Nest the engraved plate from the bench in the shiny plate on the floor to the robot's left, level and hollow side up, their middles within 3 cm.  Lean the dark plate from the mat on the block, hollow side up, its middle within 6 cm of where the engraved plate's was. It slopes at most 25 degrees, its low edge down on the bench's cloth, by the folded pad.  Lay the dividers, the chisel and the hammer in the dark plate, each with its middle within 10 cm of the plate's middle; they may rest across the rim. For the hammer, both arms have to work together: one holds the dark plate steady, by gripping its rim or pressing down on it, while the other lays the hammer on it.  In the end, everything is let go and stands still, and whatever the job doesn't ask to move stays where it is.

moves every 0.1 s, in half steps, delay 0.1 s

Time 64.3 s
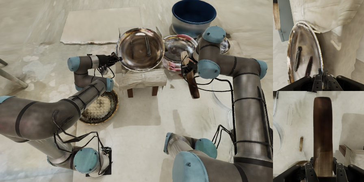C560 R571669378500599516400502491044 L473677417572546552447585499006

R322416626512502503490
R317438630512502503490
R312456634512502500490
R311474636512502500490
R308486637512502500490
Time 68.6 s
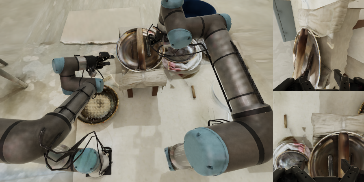C560 R532643403500595530400502494087 L459667407572545552447585500066

R516494484 L460462470500500500517
R508496491 L475474483500500500517
R503498495 L486484492
R502498497 L493490496
L497494498
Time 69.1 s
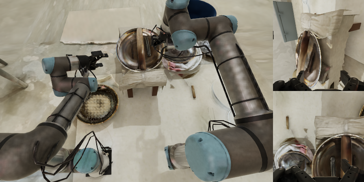C560 R535642401500595530400502494087 L453662402572546552447585499087

L498496499
hold
hold
hold
hold
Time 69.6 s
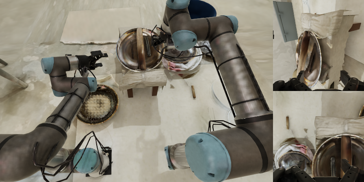C560 R535642400500595530400502494087 L452662402572546552447585499087

hold
hold
hold
hold
hold
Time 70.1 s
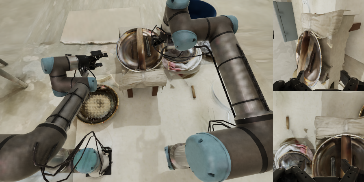C560 R535642400500595530400502494087 L452661402572545552447585499087

hold
hold
hold
hold
hold
